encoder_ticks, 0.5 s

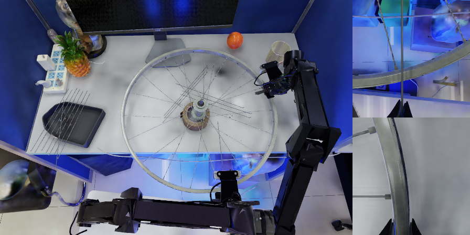R joints -4 133 122 -62 -9 -27, 523 -311 61, 26 12 -96, 42 -91 -1, 13. L joints -89 131 122 -79 -29 -95, 103 -144 102, 45 -1 -90, 12 -99 7, 1. Camera 12 -14 886, 40 7 -91, 11 -99 -2
2004,3564,3437,1343,1943,1737,13,1037,3541,3436,1144,1721,964,1

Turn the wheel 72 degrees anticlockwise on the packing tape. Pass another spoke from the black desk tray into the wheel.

2004,3564,3437,1343,1943,1737,0,1121,3563,3452,1156,1690,1065,0
